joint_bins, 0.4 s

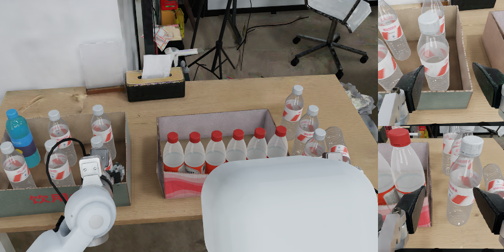R joints -70 41 35 138 73 -40 52, 503 -304 198, 93 -8 -37, -8 -100 2, 53. L joints 39 -34 -13 -133 -101 41 -69, 536 259 210, 87 2 -50, 2 -100 0, 54. Camera -178 116 986, 73 -8 -67, -11 -99 0

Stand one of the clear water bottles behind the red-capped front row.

173 72 127 105 235 130 169 137 73 143 161 149 80 128 116 137
